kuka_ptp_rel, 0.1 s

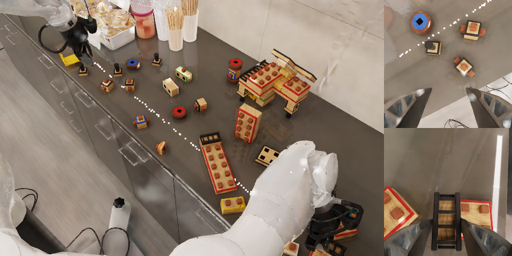R joints 5 -42 -20 -58 162 0 -77, 534 -499 67, 10 -48 -87, -97 -23 2, 31. L joints -66 -46 92 -94 -100 41 -25, 450 409 130, 26 1 -97, -46 -88 -13, 43. Camera 133 -458 807, 42 46 -78, 74 -67 0

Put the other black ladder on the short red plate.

R: PTP_REL {A1 -0.30, A2 0.06, A3 -0.07, A4 -0.17, A5 -0.13, A6 -0.90, A7 0.40}
R: GRIP(0.0)
L: GRIP(43.7)
